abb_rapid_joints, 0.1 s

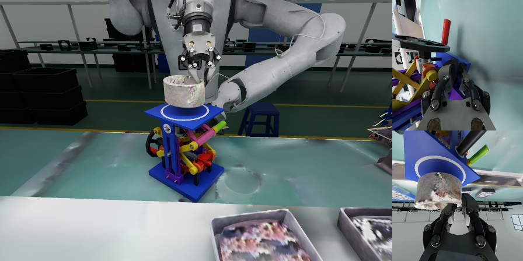R joints 58 -89 -36 -108 -79 -49 1, 405 32 275, 49 8 -87, -15 99 0, 10. L joints 13 -57 32 -110 83 12 -25, 322 -33 29, 39 -69 -61, -69 22 -69, 0. Camera 844 18 394, -87 0 -49, 0 100 0
T_ROB_R: MoveAbsJ [58.5,-89.2,-35.9,-108.0,-79.3,-48.9,0.6], vmax, fine, tool0;
T_ROB_R: g_MoveTo 10.2;
T_ROB_L: MoveAbsJ [13.2,-57.0,31.6,-110.2,83.2,12.4,-25.0], vmax, fine, tool0;
T_ROB_L: g_MoveTo 0.0;

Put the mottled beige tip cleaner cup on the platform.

T_ROB_R: g_MoveTo 0.0;
T_ROB_L: MoveAbsJ [13.7,-56.9,32.3,-109.9,82.5,11.5,-25.7], vmax, fine, tool0;
